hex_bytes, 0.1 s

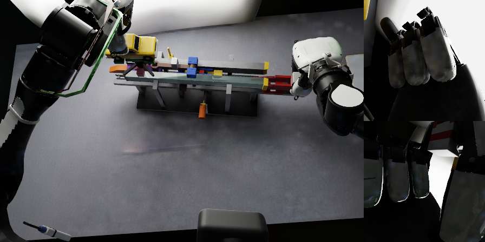R 203 730 313, -64 76 6, -11 -1 -99, 27, tips 48 99 69, 50 47 74, 23 76 8, 36 74 -7, 49 74 -22. L -180 549 357, 35 94 -5, 9 2 100, 49, tips 26 -117 65, 26 -43 69, 13 -81 2, 28 -79 -10, 44 -78 -23. Camera 852, -10 95 29, 99 11 0

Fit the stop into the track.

7C27F383580A80880AFFF8008008008008008008008008008008008008008008008008008008008008006FD800800800800800800800800800800800800800800800
